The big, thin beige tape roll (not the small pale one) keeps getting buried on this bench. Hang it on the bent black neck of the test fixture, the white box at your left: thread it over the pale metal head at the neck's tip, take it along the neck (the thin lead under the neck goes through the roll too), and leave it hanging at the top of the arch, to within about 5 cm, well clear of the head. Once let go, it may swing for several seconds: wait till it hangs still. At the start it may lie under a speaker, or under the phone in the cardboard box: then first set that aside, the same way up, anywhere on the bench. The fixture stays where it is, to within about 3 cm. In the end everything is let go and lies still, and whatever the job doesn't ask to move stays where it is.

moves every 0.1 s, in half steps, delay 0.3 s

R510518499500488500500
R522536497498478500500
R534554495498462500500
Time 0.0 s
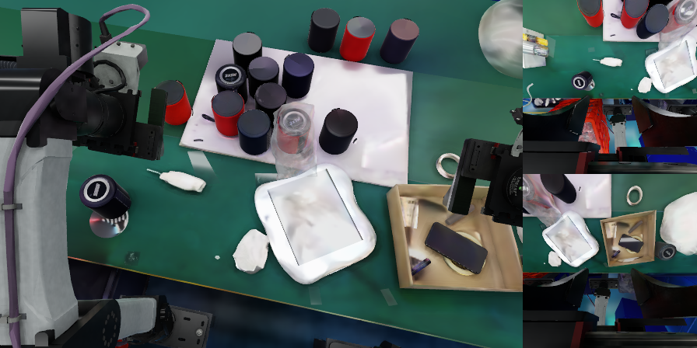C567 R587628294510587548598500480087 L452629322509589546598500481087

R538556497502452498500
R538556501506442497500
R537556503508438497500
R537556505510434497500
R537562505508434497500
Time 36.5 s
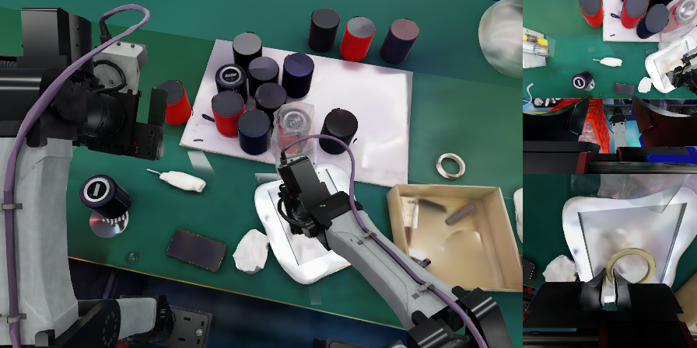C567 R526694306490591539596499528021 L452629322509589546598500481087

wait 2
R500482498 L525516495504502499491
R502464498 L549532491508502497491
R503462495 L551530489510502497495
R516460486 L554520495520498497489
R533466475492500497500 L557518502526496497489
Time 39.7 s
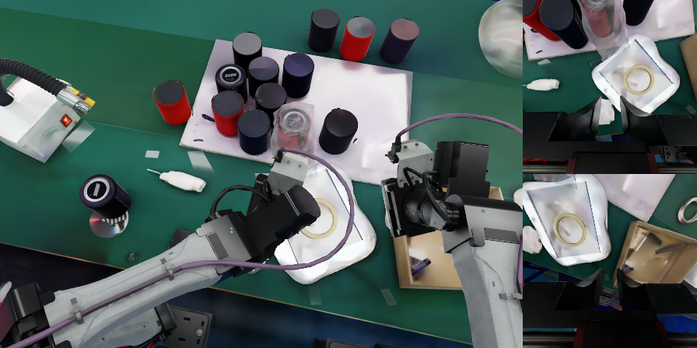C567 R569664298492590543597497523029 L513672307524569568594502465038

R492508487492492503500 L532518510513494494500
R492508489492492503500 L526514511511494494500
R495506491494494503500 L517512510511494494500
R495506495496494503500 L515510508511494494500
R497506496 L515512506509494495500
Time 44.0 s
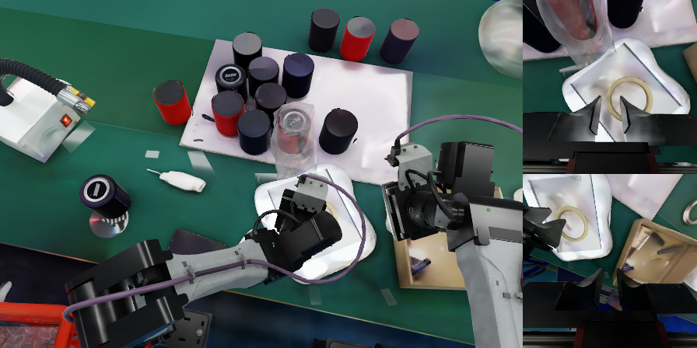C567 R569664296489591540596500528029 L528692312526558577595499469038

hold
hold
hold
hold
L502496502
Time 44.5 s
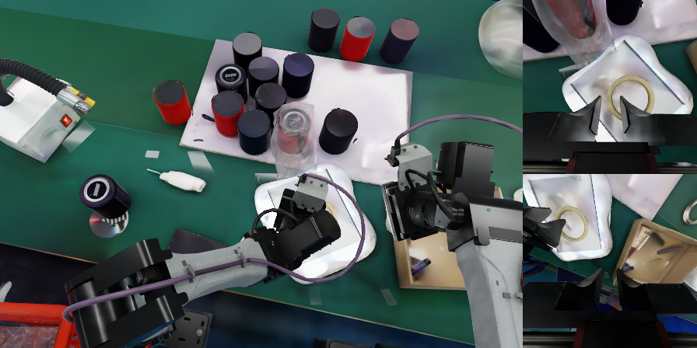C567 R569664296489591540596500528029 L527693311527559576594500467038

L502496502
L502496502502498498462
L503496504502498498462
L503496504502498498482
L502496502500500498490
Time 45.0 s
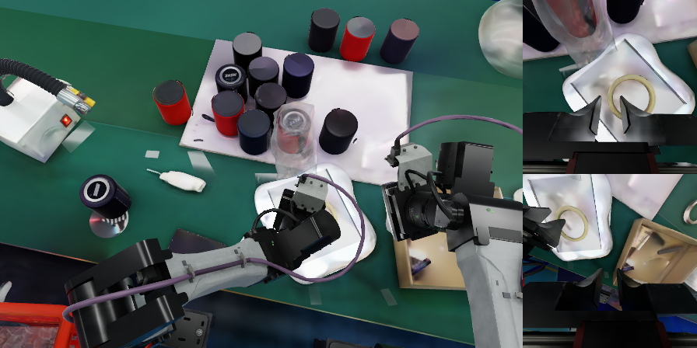C567 R569665296489591540596500528029 L527693311526560576594501467028

L502496502500500498490
L502496502500500498490
L497470505502500502490
L491444507505500505490
L472406514511500519490
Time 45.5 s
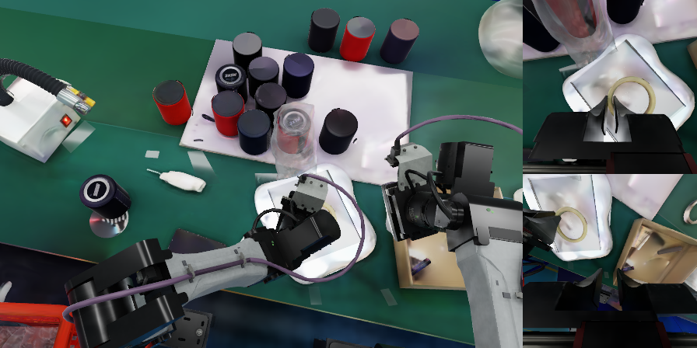C567 R569665296489591540596500528029 L527693311526560576594501467011

L454374518518500528490
L431358526523500537490
L411368526525500547490
L395388526526500557490
L389400527524500561490
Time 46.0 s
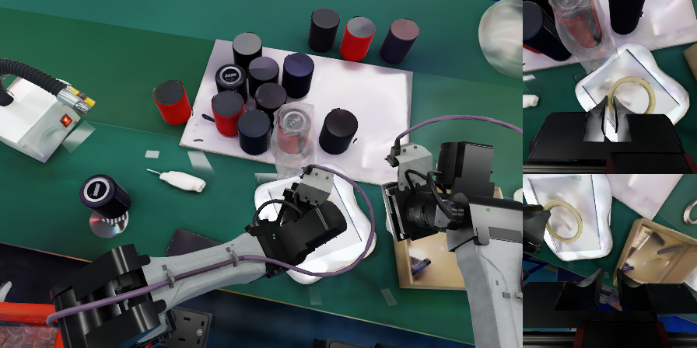C567 R569665296489591540596500528029 L525682313522559578594509466011

L387408527526500561490
L389408529528500559490
L393416529528502555490
L397424528527502553490
L416444521522500543490
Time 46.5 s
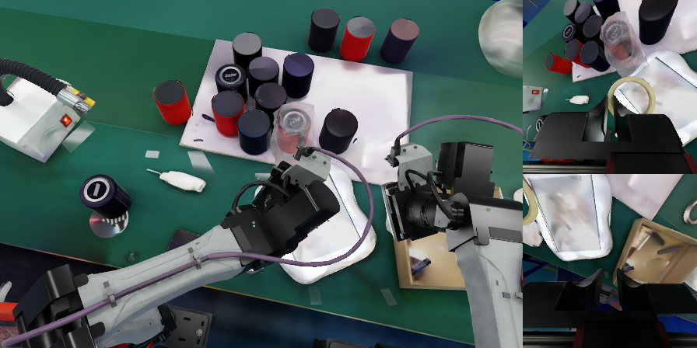C567 R569665296489591540596500528029 L509663320507552585586541469011

L420456519520502544490
L420458523522502543490
L430462520521500534490
L426456522525500533490
L427454526527502535490
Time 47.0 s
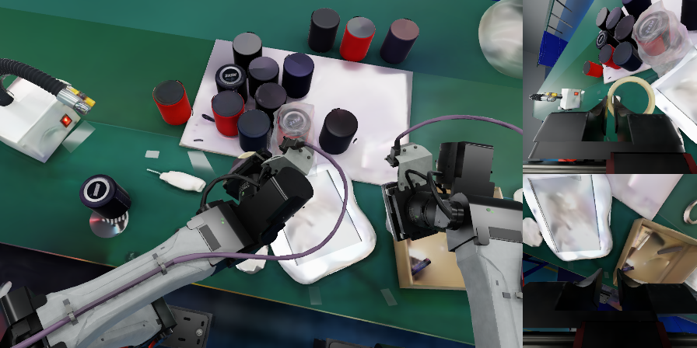C567 R569665296489591540596500528029 L493654325495542591569567473011

L434462521524502529490
L435458523524504531490
L433456525527506535490
L444462520524506527490
L446462521526508529490
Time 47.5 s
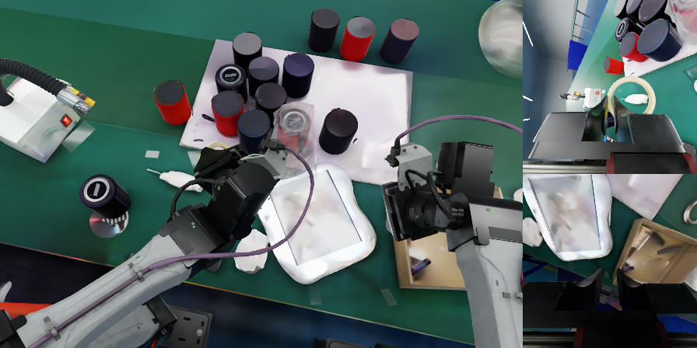C567 R569665296489591540596500528029 L479650330486531594551583480011

L447458527528512530490
L455462522526510527490
L453458523528512530490
L451452527531514532490
L458458520528512526490
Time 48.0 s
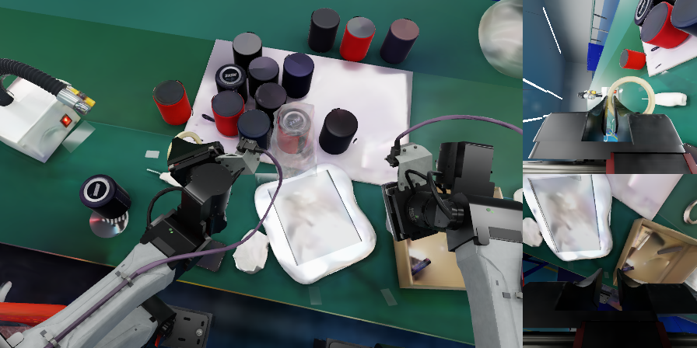C567 R569665296489591540596500528029 L463649335479519596531594488011

L456452520530514530490
L457450524533518534490
L466458519528516528490
L470460520529516532490
L479456521531520532490
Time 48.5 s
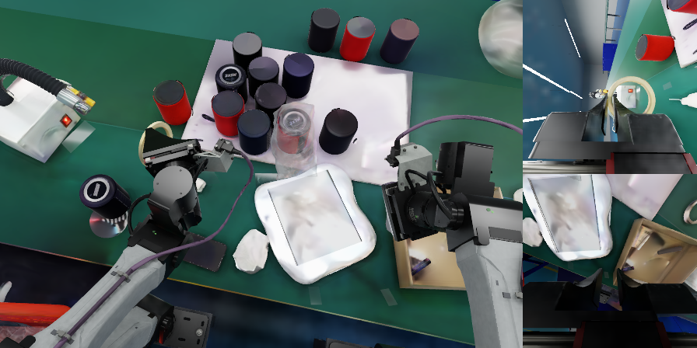C567 R569665296489591540596500528029 L450647339477507597511599495011

L472460518529516532490
L480456513528516530490
L493448509530518526490
L495450505528516525490
L498458500525514521490
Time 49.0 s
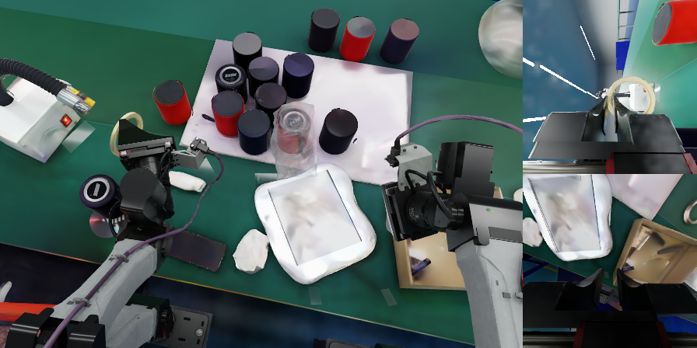C567 R569665296489591540596500528029 L438647344478497598493600502011

L502462498521514519490
L505466495518514516490
L505468493518512516490
L505472495518510514490
L501476496516510514490
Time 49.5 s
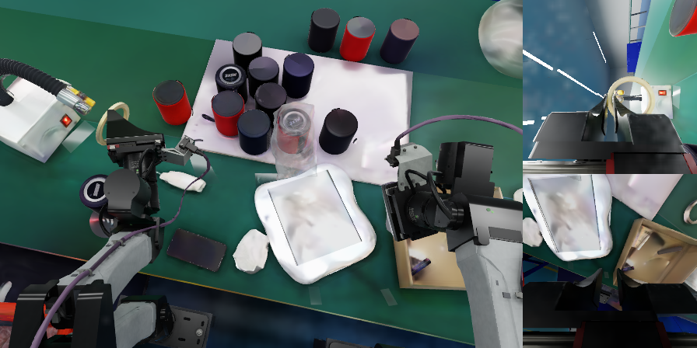C567 R569665296489591540596500528029 L433644347483487598481598510011

L505474493516508512490
L509472489515508510490
L515472488513508508490
L515476488511508507490
L513480488511506505490
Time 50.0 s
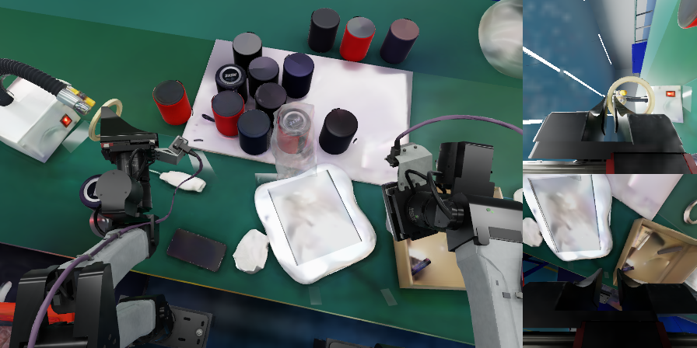C567 R569665296489591540596500528029 L431643348486483598476596513011

L511480488511506505490
L509482489508504503490
L507486491506504501490
L503488494
L501490496
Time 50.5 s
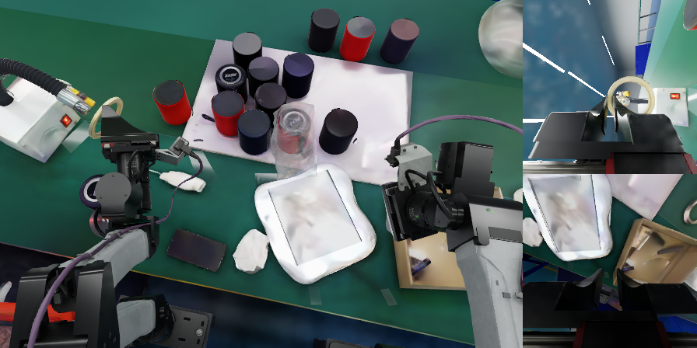C567 R569665296489591540596500528029 L432642348488480597474595516011

L499490496
L499494496
L500496498
hold
hold
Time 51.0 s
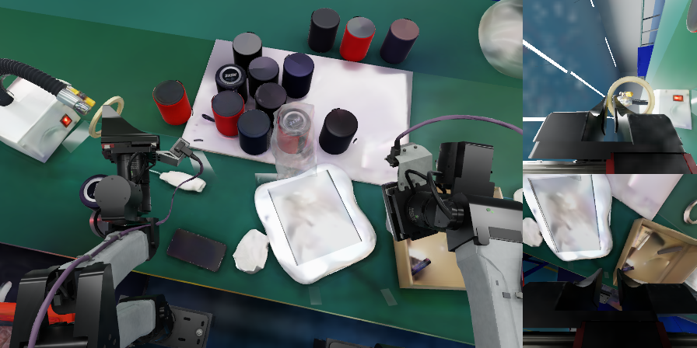C567 R569665296489591540596500528029 L433640347490478597474595519011

L498504502
L498504502
L498504502
L498504502
L498504502
L498504502
L498504502
L491504505
L483504508498496500490
L478502513496498499490
L479500521
L476496530
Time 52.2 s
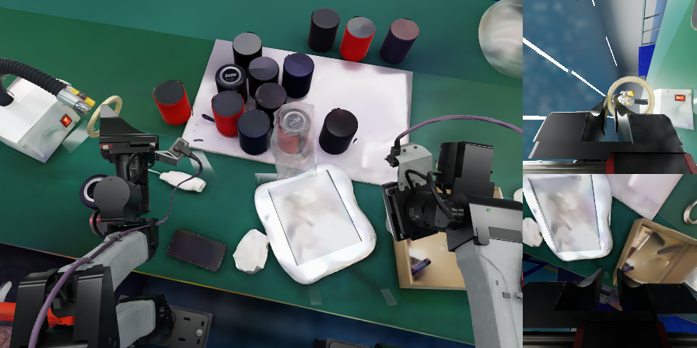C567 R569665296489591540596500528029 L432639347489477597474594519011

L478490533496504499490
L481492537492504497490
L481494537489502495490
L481492535485500496490
L478490533481496494490
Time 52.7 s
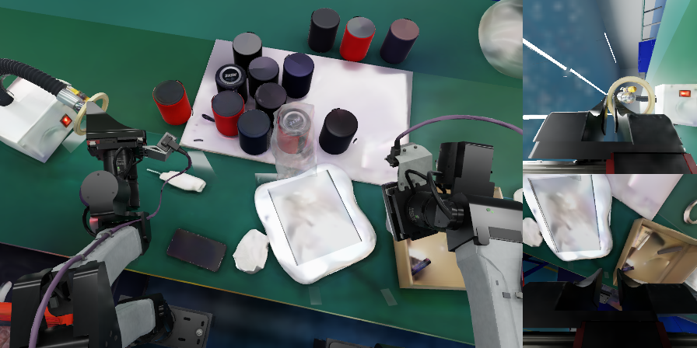C567 R569665296489591540596500528029 L426638348486478597473595517011

L478486529479494495490
L475480526479492495490
L467478523481490494490
L461482522479486495490
L456482518479484495490
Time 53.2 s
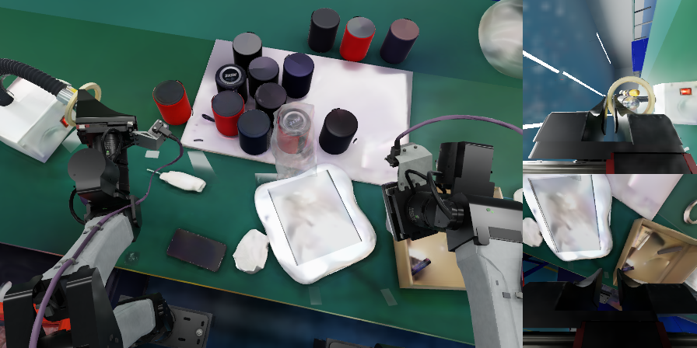C567 R569665296489591540596500528029 L421636354484487598474596508011

L455478514479484497490
L455474514479484497490
L458474516477484495490
L464478519475486495490
L466488521469486494490
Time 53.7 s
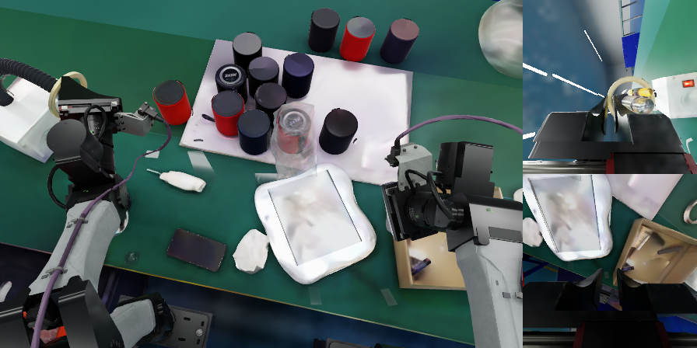C567 R569665296489591540596500528029 L415632358477499597477597495011

L467504525465486493490
L468518529460486491490
L463530527458486490490
L461532525456486490490
L459530522458486490490
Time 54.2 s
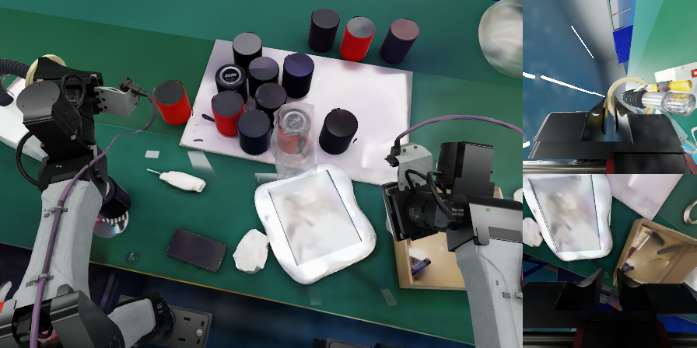C567 R569665296489591540596500528029 L409624362471511595480596483011

L459530522458488490490
L460534520456488490490
L464536517456488490490
L473538512463490493490
L479538507467492494490
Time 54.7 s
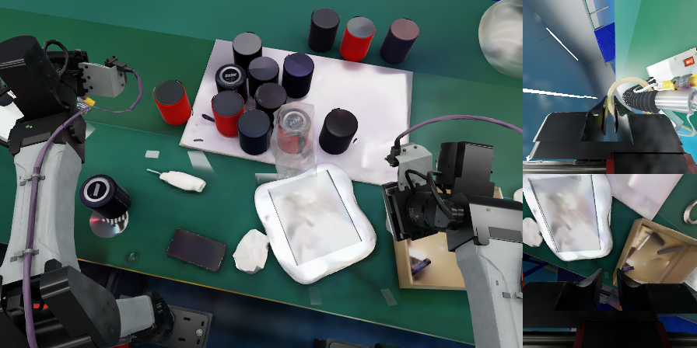C567 R569665296489591540596500528029 L402623367466531589487592462011

L478538505471492496490
L477528509473492498490
L479524509478492499490
L481520509484494500490
L481520509488496502490
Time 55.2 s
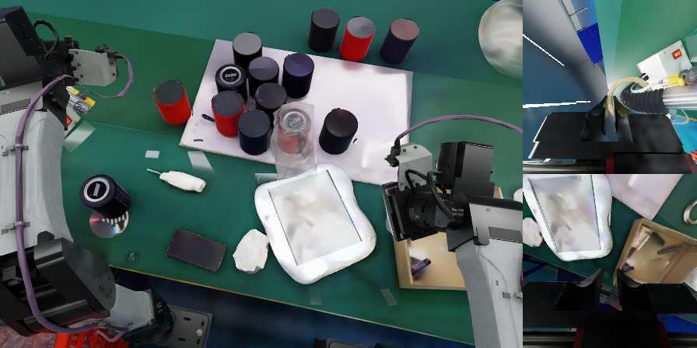C567 R569665296489591540596500528029 L398625370464547581492585447011

L483516510492496501490
L485508512
L489506512
L491506509
L491510509
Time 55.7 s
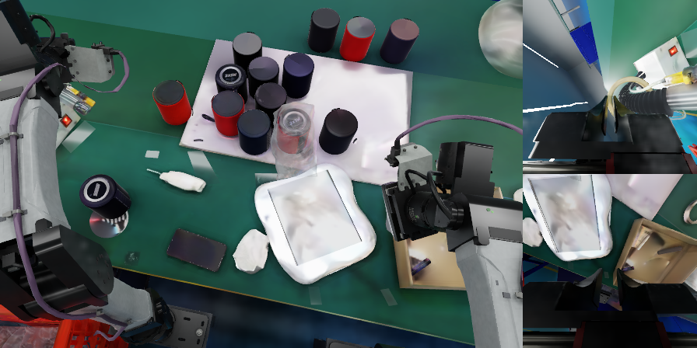C567 R569665296489591540596500528029 L396626371463552577494582443011

L491512509
L491512509
L491510509
L493510507
L494506503
hold
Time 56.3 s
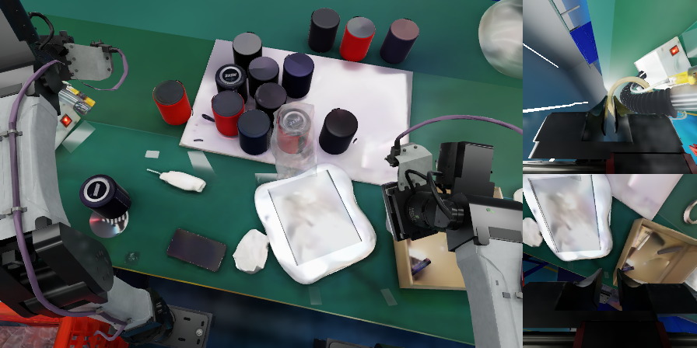C567 R569665296489591540596500528029 L396626372463552577494581442011

hold
hold
hold
hold
hold
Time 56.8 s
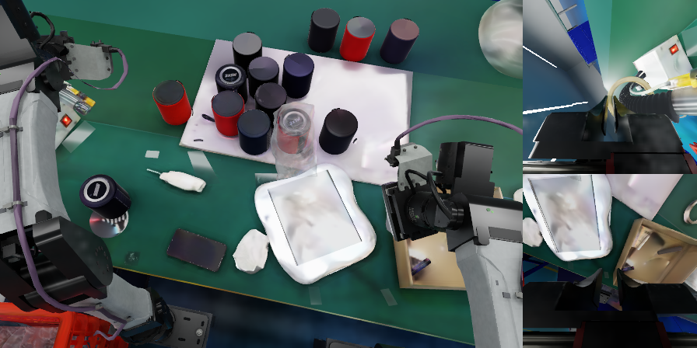C567 R569665296489591540596500528029 L395627372462553576494580441011

L500502500500500500514
L502504500
L502502502500500500506
L504498501500500500495
L511492505506500499500
L517484506512500500500
L528476498518500500500
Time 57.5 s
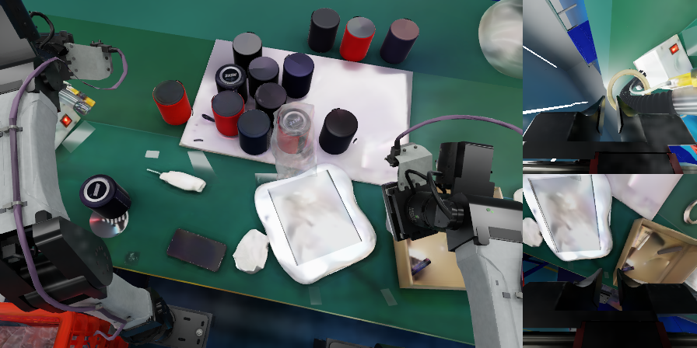C567 R569665296489591540596500528029 L395627372462553576494580441022

L537466489524500497500
L554452468531500494500
L562426451541498492500
L564414435547498492508
L561416429551498491508
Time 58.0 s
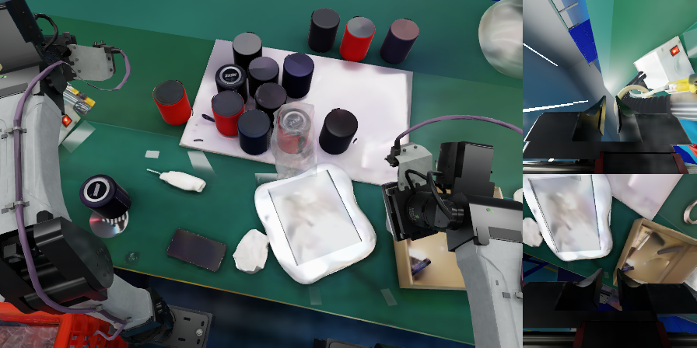C567 R569665296489591540596500528029 L396628372461551577494582443019

L555434432545498490505
L550452435541498490517
L547462441537498491516
L541470446533498491510
L536468453531498492500
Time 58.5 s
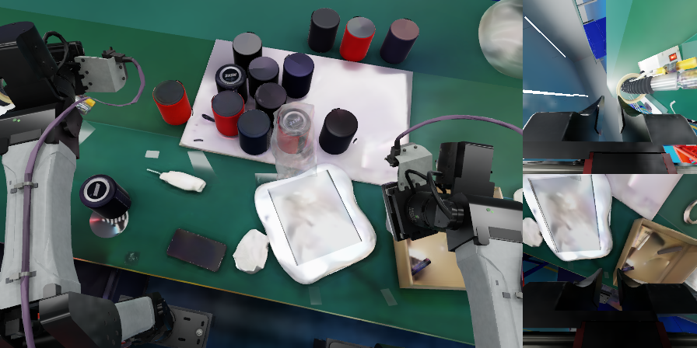C567 R569665296489591540596500528029 L406618359462536585497592460029

L531470459527498494500
L523476473522500495500
L521482475520500495510
L519486477518500496510
L523490475515500494505
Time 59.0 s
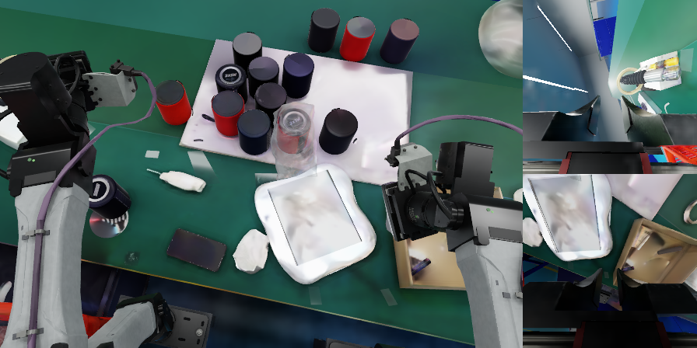C567 R569665296489591540596500528029 L412615351462527589500596471042

L523486475515502494500
L521486473515502494500
L521490473516500496500
L519492479514502496500
L518492485514502496500
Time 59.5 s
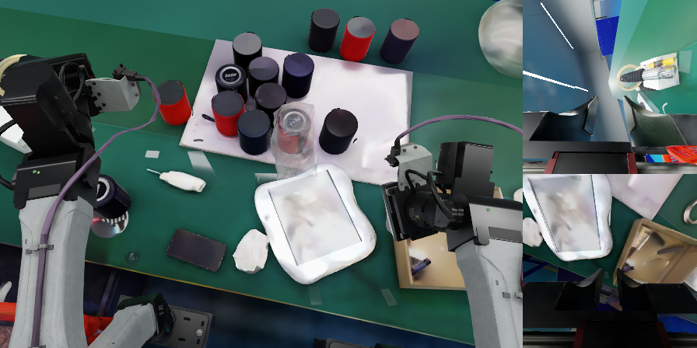C567 R569665296489591540596500528029 L414615348462524589502597474052

L513490488514502496500
L513490490512502496500
L513488490512502496500
L513488490512502496500
L511488490510502497500
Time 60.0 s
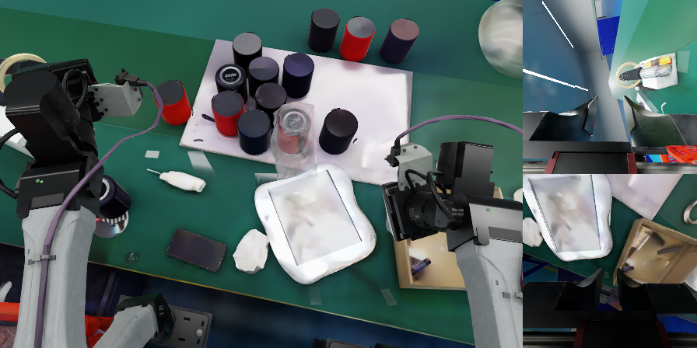C567 R569665296489591540596500528029 L415615346461523589502597476052

L507492495508500497500
L504496499
hold
L498504500
L498504500
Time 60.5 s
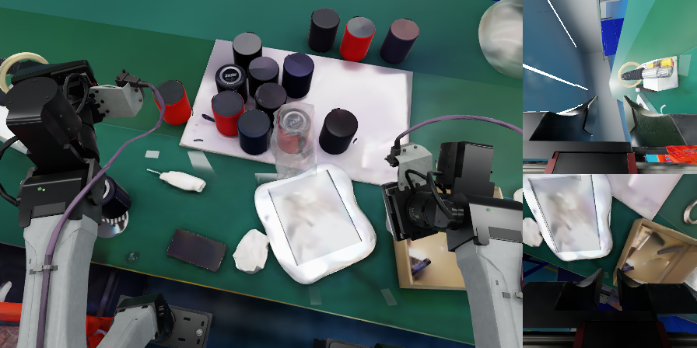C567 R569665296489591540596500528029 L416613345462519591503598481052

L498504500
hold
hold
hold
hold
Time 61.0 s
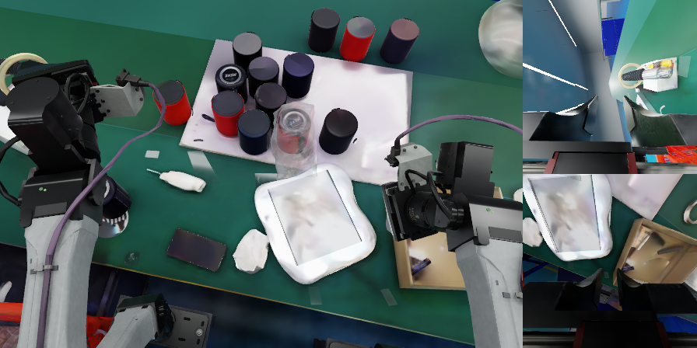C567 R569665296489591540596500528029 L416613345462518591504598482052

hold
hold
hold
hold
hold
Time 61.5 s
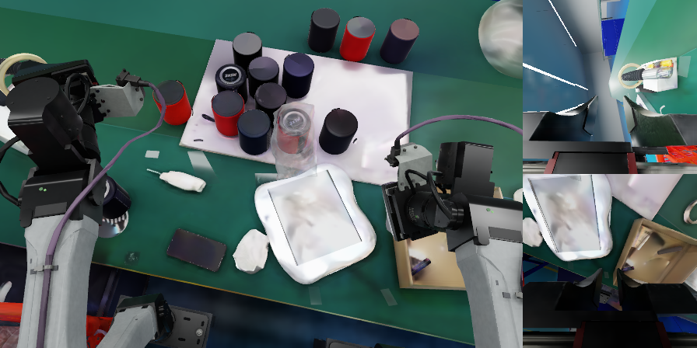C567 R569665296489591540596500528029 L416613345462518591504598482052

hold
hold
hold
hold
hold
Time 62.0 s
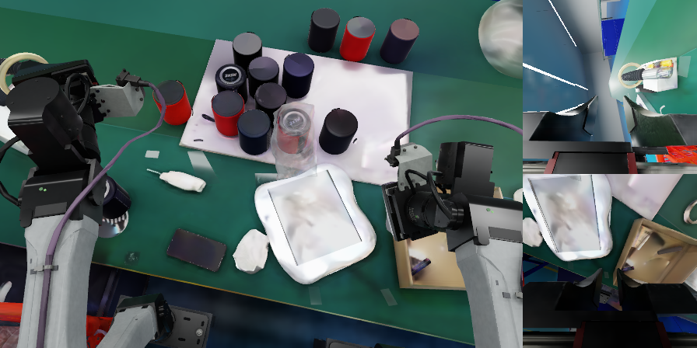C567 R569665296489591540596500528029 L416613345462518591504598482052

hold
hold
hold
hold
hold
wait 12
done
